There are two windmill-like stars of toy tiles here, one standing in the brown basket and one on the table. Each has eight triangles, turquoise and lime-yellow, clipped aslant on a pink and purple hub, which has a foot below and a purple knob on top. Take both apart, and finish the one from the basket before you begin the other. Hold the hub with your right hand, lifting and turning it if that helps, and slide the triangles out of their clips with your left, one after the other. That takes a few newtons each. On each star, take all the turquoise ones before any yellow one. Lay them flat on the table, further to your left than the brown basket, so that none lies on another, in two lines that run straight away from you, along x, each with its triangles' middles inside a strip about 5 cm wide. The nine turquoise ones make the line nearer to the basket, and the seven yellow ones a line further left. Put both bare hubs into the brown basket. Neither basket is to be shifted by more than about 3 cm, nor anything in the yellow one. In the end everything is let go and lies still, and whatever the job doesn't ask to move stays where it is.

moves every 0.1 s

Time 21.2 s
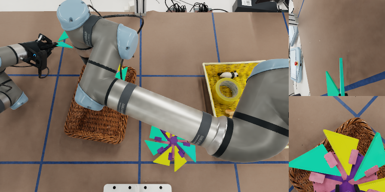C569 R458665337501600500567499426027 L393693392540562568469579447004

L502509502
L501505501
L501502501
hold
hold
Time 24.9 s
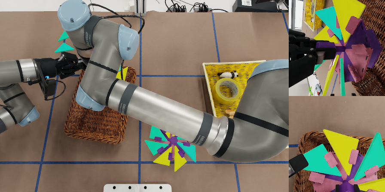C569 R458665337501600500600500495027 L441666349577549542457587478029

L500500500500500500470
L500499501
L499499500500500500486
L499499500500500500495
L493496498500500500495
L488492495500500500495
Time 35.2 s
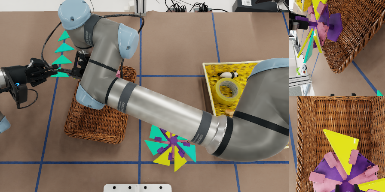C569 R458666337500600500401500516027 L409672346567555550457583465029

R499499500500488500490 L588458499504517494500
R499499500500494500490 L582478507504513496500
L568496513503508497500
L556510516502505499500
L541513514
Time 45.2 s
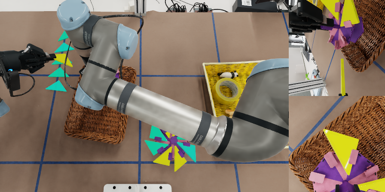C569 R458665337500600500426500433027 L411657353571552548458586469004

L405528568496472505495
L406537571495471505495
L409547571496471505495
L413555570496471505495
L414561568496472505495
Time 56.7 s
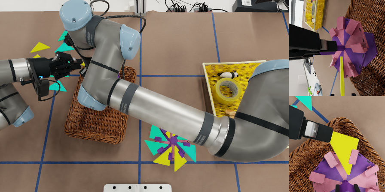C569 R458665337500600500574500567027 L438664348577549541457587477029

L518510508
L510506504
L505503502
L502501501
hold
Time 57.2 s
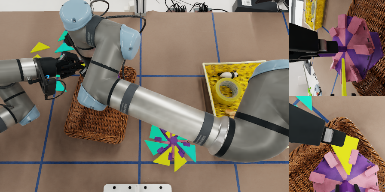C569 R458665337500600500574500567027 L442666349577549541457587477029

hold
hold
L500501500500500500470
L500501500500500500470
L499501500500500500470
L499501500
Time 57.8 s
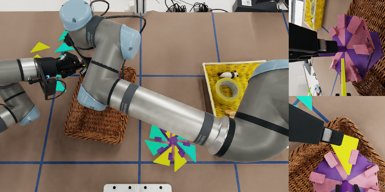C569 R458665337500600500574500567027 L442666349577549541457587477014

L499501499500500500486
L499500499500500500495
L494498497500500500495
L490495495500500500495
L477487491
L465480489
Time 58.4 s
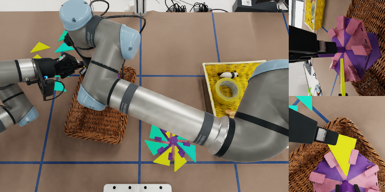C569 R458665337500600500574500567027 L439665348577549541457587477004

R500501501500501500490 L447470486
R500501501500502500490 L434462483
R500506501500510500490 L422468486499497501495
R499511501500518500490 L414477489499495502495
R499517501500522500490 L409499499498492503495
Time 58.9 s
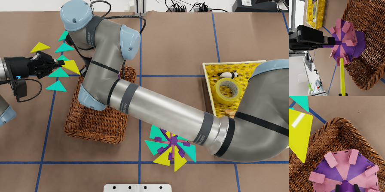C569 R458667337500600500579500562027 L420657344576550542456587476004

R499521500500524500490 L407519507497489504495
R499523499500518500490 L403537514496486505495
R499522498500512500490 L398550520495483505495
R499519498500506500490 L398556522495482506495
R499515498 L398558523495482506495
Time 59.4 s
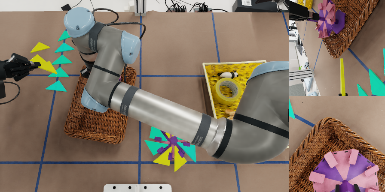C569 R458673338500600500588500547027 L391668348567555550456583466004

R499511498 L400559523495482506495
R499507498 L403559523496482506495
R499504498 L422555520497485505495
R499502498 L440550517498488504495
R499501498 L463543513498493502495
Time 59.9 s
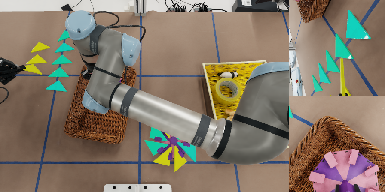C569 R458675338500600500589500546027 L366685354555561558458579456004

L480537510499496501495
L492530506
L497523505
L500515503
L500509502
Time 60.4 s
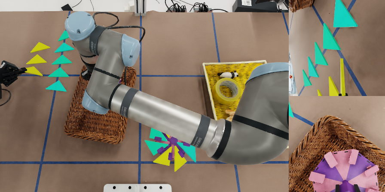C569 R458675337500600500588500547027 L362694356553562558458579455004

L500505501
L500502500
hold
hold
hold
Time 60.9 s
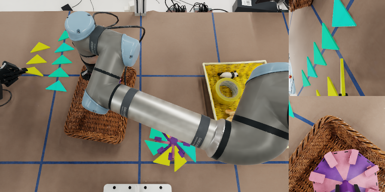C569 R458675337500600500588500547027 L362694357553562558458579455004

R501500501500500500528 L500500500500499500525
R501500501500500500528 L500500500500500500525
R501498501500500500528 L498497497500500500525
R501496501500500500528 L494495494500500500525
R501484500500501500523 L489487488500500500512
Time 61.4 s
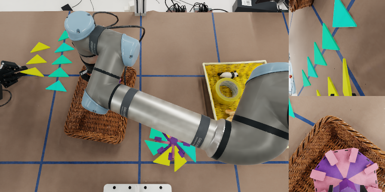C569 R458674337500600500588500547047 L362694356553561559459579454030

R502473500500501500507 L484481483
R512465491 L479467479
R521460483 L477455477
R540468465500502500500 L482441474497498497500
R556476450500503500500 L487431472493496494500
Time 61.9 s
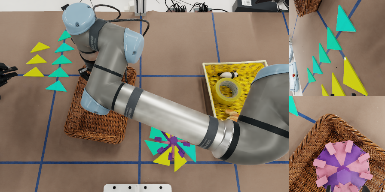C569 R462664333500600500589500546055 L357684350553561558459579454029

R571487436500505500500 L502434466484491486500
R580496425499505499500 L516440461476487479500
R586501419499506499500 L531453454467482471500
R589503416499506499500 L542465450459478465500
R590504414500506500500 L549473447453476463500
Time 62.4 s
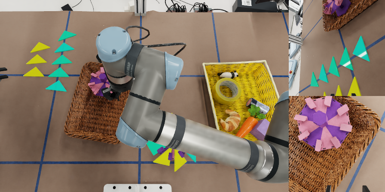C569 R483663314500600500591500542055 L361668339559562551481572434029

R591504414500505500500 L553478445449474463500
R593504412500505500500 L556481443446474464500
R596504410500505500500 L557482443444474466500
R591504415500505500500 L557483443442474468500
R585504420500505500500 L558483442440474471500
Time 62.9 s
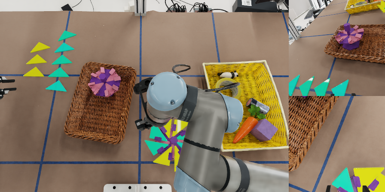C569 R510664288500600500593500537055 L378662323571561535524526406029

R568503436500504500500 L557483442438475474500
R552502450500504500500 L557483442437475476500
R533501468 L556484444438477480500
R520500481 L554484445439478483500
R510500490 L554484445438478486500
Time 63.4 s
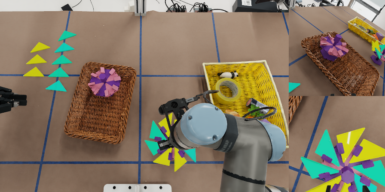C569 R528665272500600500594500533055 L397657305581557515547452426029

R505500495 L556484445436479488500
R502500497 L554484447438480491500
L551485450441482493500
L541487459452486495500
L533490468462489497500
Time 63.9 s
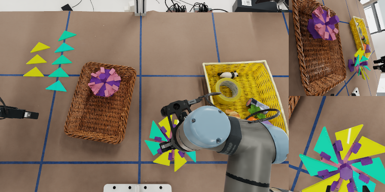C569 R529665271500600500595500533055 L412652290585552497550416478029

L522493479475493498500
L513495487485496499500
L507497493492498499500
L504498496496499499500
L502499498
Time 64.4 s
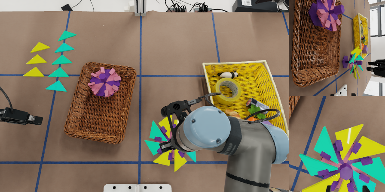C569 R529665271500600500595500533055 L416651285586550493550413495029

hold
hold
hold
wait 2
R500504503
R499508505
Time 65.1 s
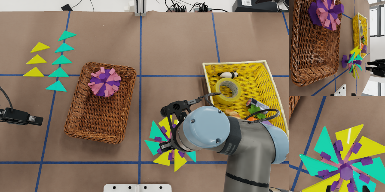C569 R529665271500600500594500533055 L416651285587550493549413496029

R498517510
R498525515
R498529515
R499531513500501500500
R500530509
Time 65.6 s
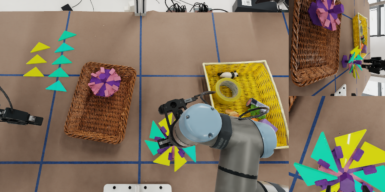C569 R528671274500600500594500533055 L416651285586550493549413496029

R500529505
R501524503
R501520501
R501513500
R501509499
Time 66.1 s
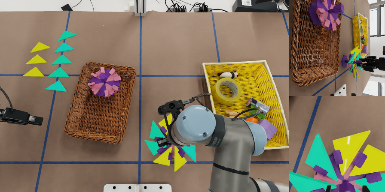C569 R528679275500600500595500532055 L416651285586550493550413496029

R501505499
R501503499
hold
hold
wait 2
R500500500500500500460
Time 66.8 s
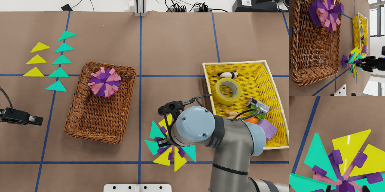C569 R528680275500600500595500532055 L416651285586550493549413496029

R500500500500500500460
R500500500500500500460
R500500499
R500501499500500500460
R500501499500500500473
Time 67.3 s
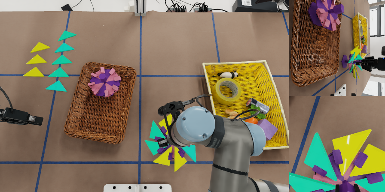C569 R528680275500600500595500532027 L416651285586550493549413496029

R500500498500500500473
R500499498500500500473
R500491498
R500483499
R500464499
R499446500
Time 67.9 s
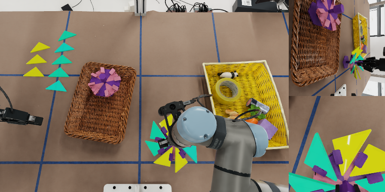C569 R528678274501600500595499532027 L416651285586550493549413496029

R491434504500498500490
R484427507500495500490
R460437516500487500490
R439448523500479500490
R418465531500472501490
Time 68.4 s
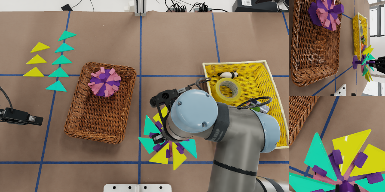C569 R520658277501600500591499541027 L416651285586550493549413496029

R403479537500467500490
R393487541500463500490
R388492543500462500490
R386494543500461500490
R384495544500461501490
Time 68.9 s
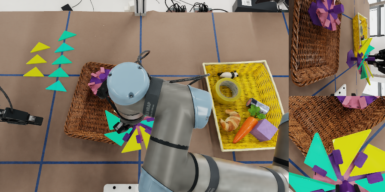C569 R489655289501600500570499571027 L416651285586550493549413496029

R388497542500462501490
R392499541500463501490 L501501500
R409508535500468501490 L509505498
R424516529500474500490 L516509496501500501500
R448523520500482500490 L528515494
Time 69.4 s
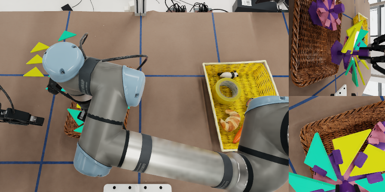C569 R459657300500600500541500591027 L418652285586550493550413496029

R468528513500489500490 L537519492
R482526508500494500490 L537518492501500502500
R490522503500497500490 L534517492
R494515501 L524512494
R496508501 L516507496
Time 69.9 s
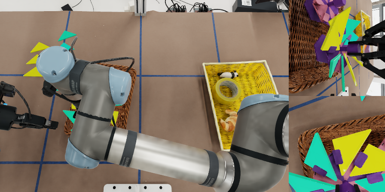C569 R453665302501600500535500594027 L427657283585552493551414495029

R497503500 L509504498
R498500500 L505501499
R498499500 L503500499
R498498500 L503500499
R499498500 L502500500
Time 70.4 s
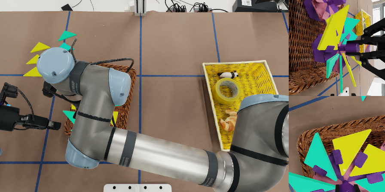C569 R453666302501600500534500594027 L428658283585552493552414495029

hold
hold
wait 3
L504503500
L509506500
L520512499499500500500
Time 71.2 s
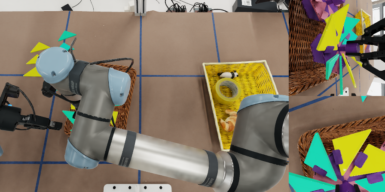C569 R453665302501600500534500594027 L430658283585552493551414495029

L529518499
L534521499
L536522498
L531519498
L526516498
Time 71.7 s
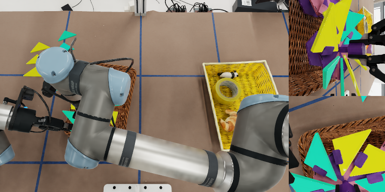C569 R453665302501600500534500594027 L439664282585551493551414496029

L518511498
L511507499
L506504499
L503502500
hold
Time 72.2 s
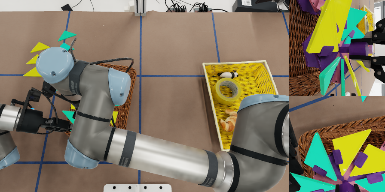C569 R453665302501600500534500594027 L443666282585551493551414496029

hold
hold
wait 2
L500500500499499500470
L500500500499499499470
L499501500499500499470
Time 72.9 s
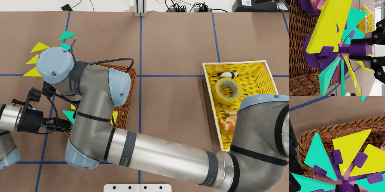C569 R453665302501600500534500594027 L443666282585551493551414496021

hold
L499500500500500500486
L498499500500500500495
L494496500500500500495
L489494500500500500495
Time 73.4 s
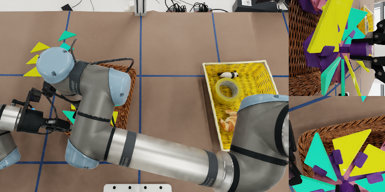C569 R453665302501600500534500594027 L442666282586551493551414497004

L474485499
L460476498
L443466495
L431458493
L421458488
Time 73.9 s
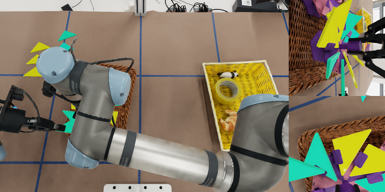C569 R453665302501600500534500594027 L430659281586551493551414497004

L415461484501501501495
L410478472501502503495
L406494461501504504495
L410515450502505506495
L415530442502507506495
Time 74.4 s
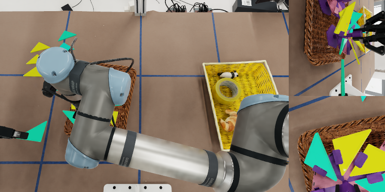C569 R453665302501600500534500594027 L403654272584553491553415495004

L437552439502507507495
L459569436502507507495
L482580440502507507495
L497586443501507506495
L505580453501506505495
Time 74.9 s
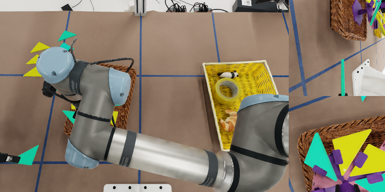C569 R453665302501600500534500594027 L392674254580559486558419490004

L508573462501504504495
L510560474501503503495
L509550484
L508538491
L506528495
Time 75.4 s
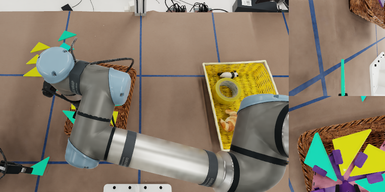C569 R453665302501600500534500594027 L394691246577561484560421488004

L505518498
L503510499
L502505500
L501502500
L501501500
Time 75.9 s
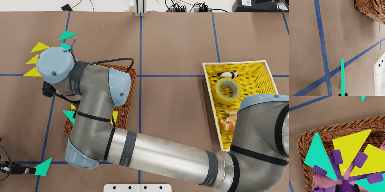C569 R453665302501600500534500594027 L395695246577562484560421488004

hold
hold
R499500500500494501490 L501500500500500500525
R499500500500488501490 L500500500500500500525
R500500500500473501490 L496497501500500500525
R501501500500460500490 L492494502500500500525
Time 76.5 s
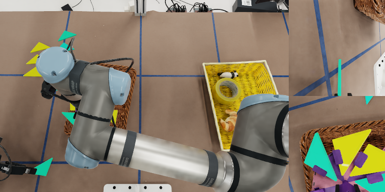C569 R452665302500600500528500596027 L395695246577562484560421487017

R501501500500447500490 L483486504500500500512
R502502501500438500490 L474478506
R502502501500444500490 L481469515500499499500
R502502501500453500490 L491462523499498498500
R501501502500469500490 L515455536499497497500
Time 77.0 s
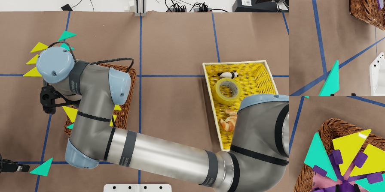C569 R452665302500600500470500595027 L391688249578561484559421487029

R501501502500481499490 L535451546498495496500
R501501502500490499490 L553446555498494495500
R501501501500495499490 L567443562497494493500
L572442565497494493500
L574442565497494493500
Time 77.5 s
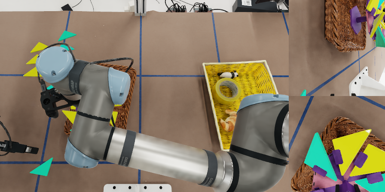C569 R452665302500600500458500591027 L406673266582556487555417492029

L576447562498494494500
L578452558498494494500
L576471544498495495500
L574489530498496496500
L564503517499497498500
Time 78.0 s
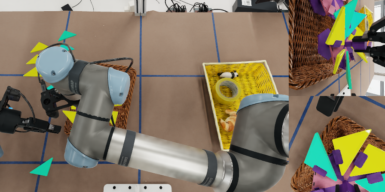C569 R453665302501600500457501591027 L427661280585551490551414497029

L554513507
L540515502
L529513500
L518509499
L510506499
